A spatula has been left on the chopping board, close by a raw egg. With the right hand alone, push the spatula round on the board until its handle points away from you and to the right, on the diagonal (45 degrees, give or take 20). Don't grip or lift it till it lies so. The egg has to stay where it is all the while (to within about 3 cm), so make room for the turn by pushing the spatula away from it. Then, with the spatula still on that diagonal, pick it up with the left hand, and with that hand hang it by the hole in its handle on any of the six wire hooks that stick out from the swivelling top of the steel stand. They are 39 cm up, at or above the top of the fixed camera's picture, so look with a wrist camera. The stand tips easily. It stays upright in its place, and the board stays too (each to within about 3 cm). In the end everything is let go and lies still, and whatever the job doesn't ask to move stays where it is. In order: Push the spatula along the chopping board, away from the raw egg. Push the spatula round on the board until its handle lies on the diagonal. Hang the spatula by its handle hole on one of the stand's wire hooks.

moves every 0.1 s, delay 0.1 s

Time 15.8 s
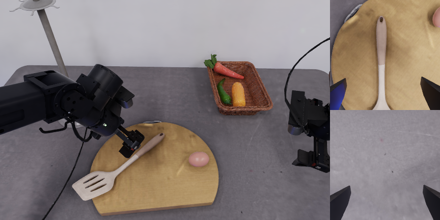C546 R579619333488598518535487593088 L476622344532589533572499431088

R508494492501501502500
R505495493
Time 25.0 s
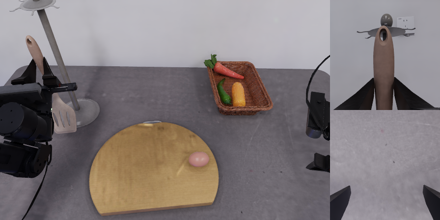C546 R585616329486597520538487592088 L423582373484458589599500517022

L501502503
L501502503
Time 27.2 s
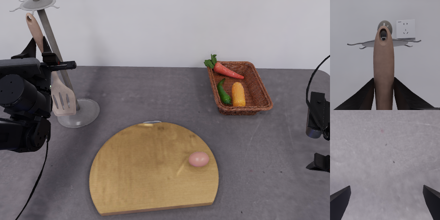C546 R585616329486597520538487592088 L422574384485458590599500516022

L499499509
L499500507
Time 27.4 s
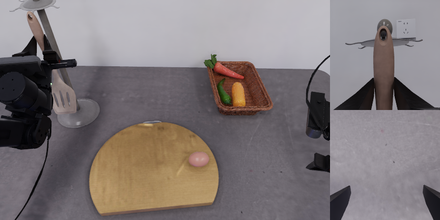C546 R585616329486597520538487592088 L422574386486458590599500516022

L499499507
L499499507
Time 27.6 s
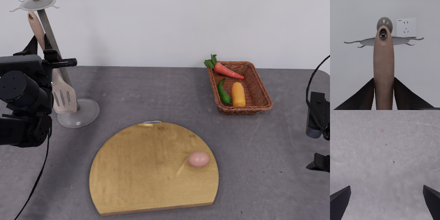C546 R585616329486597520538487592088 L422574387486458590599500516022

L500500507
L500500504
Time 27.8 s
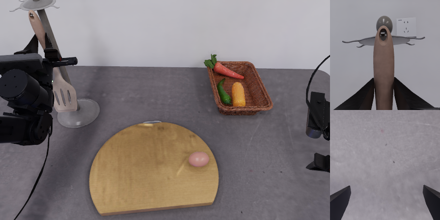C546 R585616329486597520538487592088 L422574389486458590599500516022

hold
L500498500
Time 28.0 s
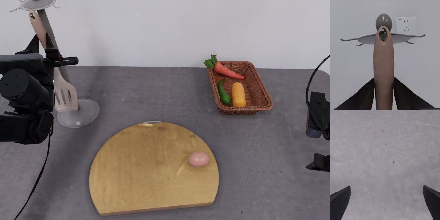C546 R585616329486597520538487592088 L422574389486458590599500516022

L499498500
L499498500
L500498500
hold
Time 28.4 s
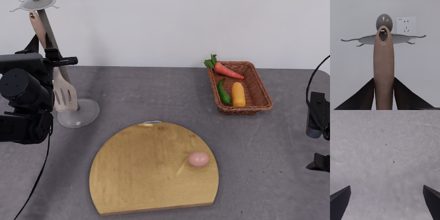C546 R585616329486597520538487592088 L422574389485458590599500516022

hold
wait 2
L500500500500501499527
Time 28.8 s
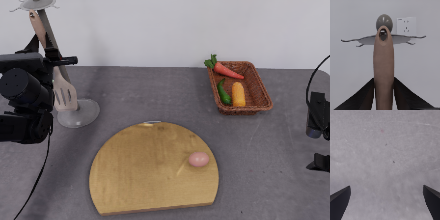C546 R585616329486597520538487592088 L422574389485458590599500516022

L499499500500501499526
L500499500500500500521
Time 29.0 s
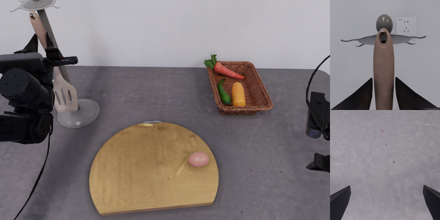C546 R585616329486597520538487592088 L422574389486458590599499515035

hold
L500503501
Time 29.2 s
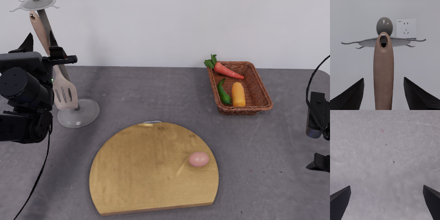C546 R585616329486597520538487592088 L422573389486458589599499515047

L499503501
L499502501
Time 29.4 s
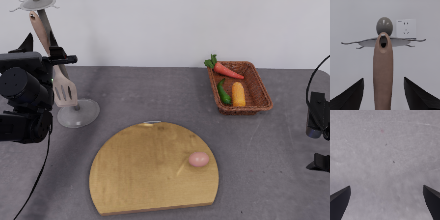C546 R585616329486597520538487592088 L422573389486458589599499515047

L501502490499500500513
L503502480499500500513
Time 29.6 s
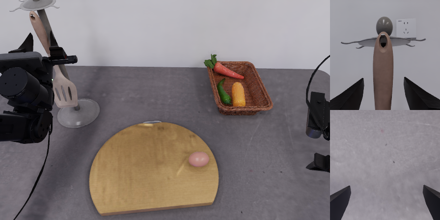C546 R585616329486597520538487592088 L422574389486458590599499515050

L504497473498500499516
L506493470496500499510
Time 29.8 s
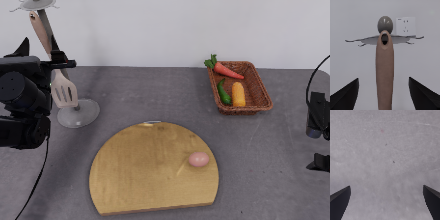C546 R585616329486597520538487592088 L422574385486460590599500515061

L506491468490500499513
L506492468486499499508
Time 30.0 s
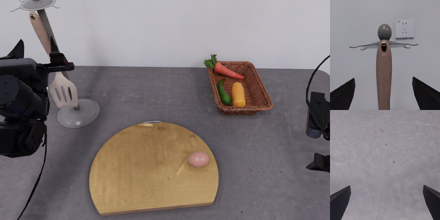C546 R585616329486597520538487592088 L423572378486462592599499515070

L504497478488499499500
L503502482488500499508
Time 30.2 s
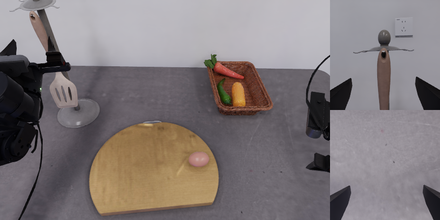C546 R585616329486597520538487592088 L424569372485469594599500515075

L503503483489500499508
L503497482491500498505
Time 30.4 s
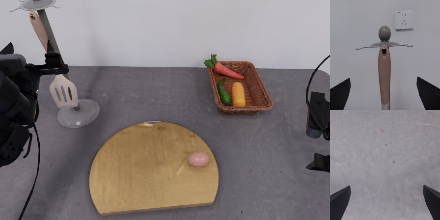C546 R585616329486597520538487592088 L424569369485476596599501516080

L503499486492500498500
L502499490494500498500
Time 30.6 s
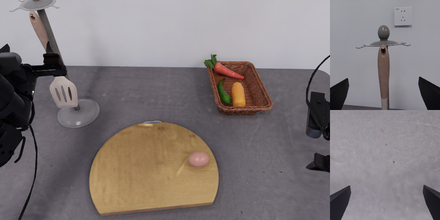C546 R585616329486597520538487592088 L425568366485481597599502515083

L501498491496500499500
L501497492497500499500
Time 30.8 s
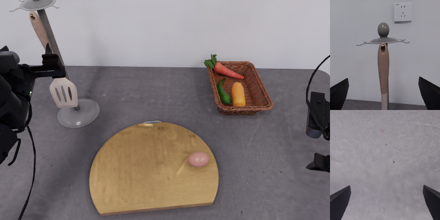C546 R585616329486597520538487592088 L425568364485485598599502515083

L501495492497500498500
L502495492498500498500
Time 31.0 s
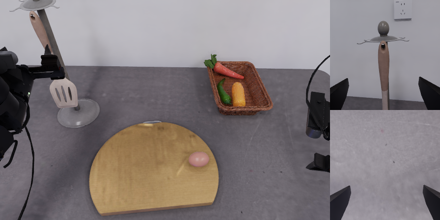C546 R585616329486597520538487592088 L426568363485488598599502515083

L501495492498500498500
L501496493498500499500
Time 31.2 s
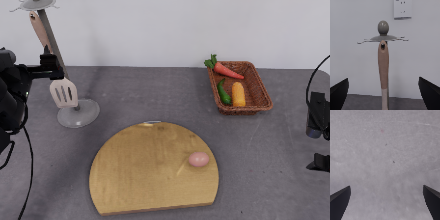C546 R585616329486597520538487592088 L426568361485490598599502515083

L500496495
L500497497
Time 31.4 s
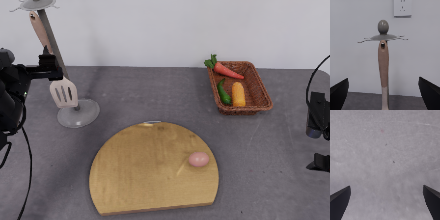C546 R585616329486597520538487592088 L426568360485491599599503515083

L500496498
L500496499
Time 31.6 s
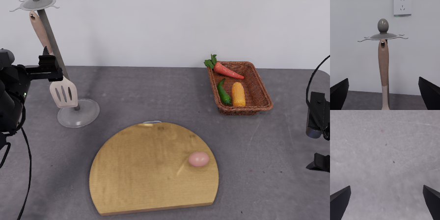C546 R585616329486597520538487592088 L426568360485492599599503515083

L500496499
L500496499
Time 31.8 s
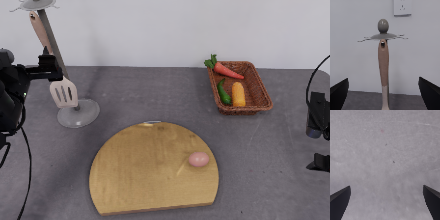C546 R585616329486597520538487592088 L426568360485492599599503515083

L500496499
L500498499
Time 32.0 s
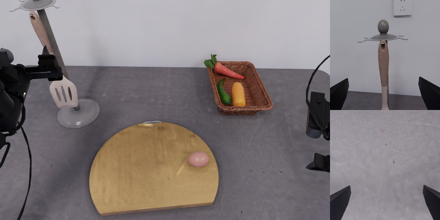C546 R585616329486597520538487592088 L426567360485492599599502515083

hold
hold
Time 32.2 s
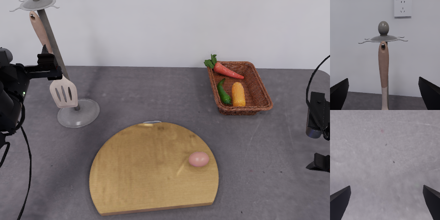C546 R585616329486597520538487592088 L426567360485491598599502515083

hold
hold
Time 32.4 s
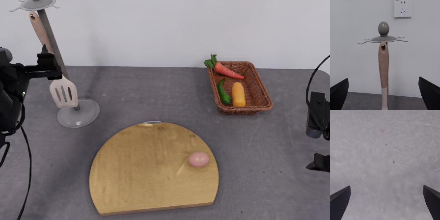C546 R585616329486597520538487592088 L426567360485491598599501515083

hold
hold
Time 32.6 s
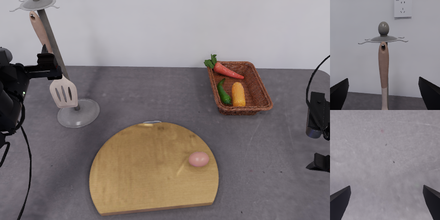C546 R585616329486597520538487592088 L426567360485491598599501515083

hold
hold
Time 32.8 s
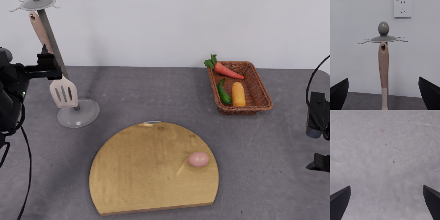C546 R585616329486597520538487592088 L426567360485491598599502515083

hold
hold
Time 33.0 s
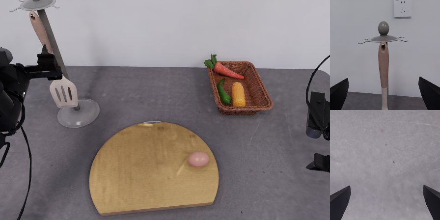C546 R585616329486597520538487592088 L426567360485491598599502515083

hold
hold
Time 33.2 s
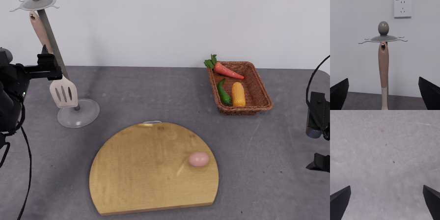C546 R585616329486597520538487592088 L426567360485491598599502515083

hold
hold
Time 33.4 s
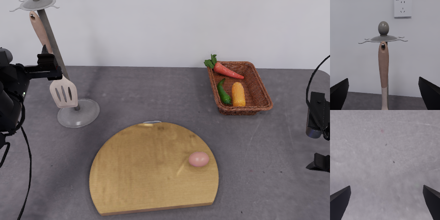C546 R585616329486597520538487592088 L426567360485491598599502515083

done
